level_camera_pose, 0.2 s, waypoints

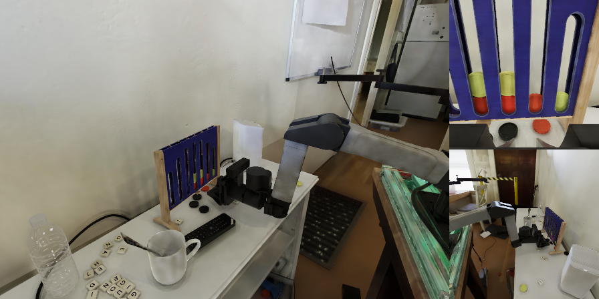R -43 476 695, -80 3 60, 60 0 80, 27. Camera 504, 0 41 91, 100 0 0
R489619424420503560560500580027

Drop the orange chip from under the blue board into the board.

R488620426420504560560500580026
